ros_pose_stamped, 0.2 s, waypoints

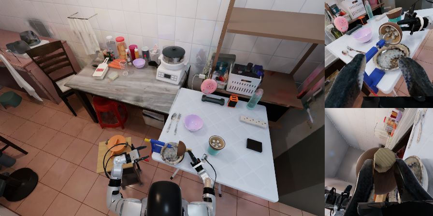R 346 -145 116, 83 52 20, 31 -13 -94, 25. L 304 115 188, 45 -87 -21, -87 -37 -33, 46. Camera -66 -7 1034, 65 4 -76, 4 -100 -2
right_pose: {position: {x: 0.3461, y: -0.1452, z: 0.1157}, orientation: {x: -0.590, y: 0.229, z: -0.466, w: 0.618}}
right_gripper: {position: 0.0246}
left_pose: {position: {x: 0.3038, y: 0.1153, z: 0.1882}, orientation: {x: 0.586, y: -0.509, z: 0.586, w: 0.231}}
left_gripper: {position: 0.0458}

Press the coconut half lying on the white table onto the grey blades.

right_pose: {position: {x: 0.3481, y: -0.1593, z: 0.1113}, orientation: {x: -0.575, y: 0.254, z: -0.480, w: 0.612}}
right_gripper: {position: 0.0000}
left_pose: {position: {x: 0.3038, y: 0.1153, z: 0.1883}, orientation: {x: 0.586, y: -0.510, z: 0.586, w: 0.231}}
left_gripper: {position: 0.0463}
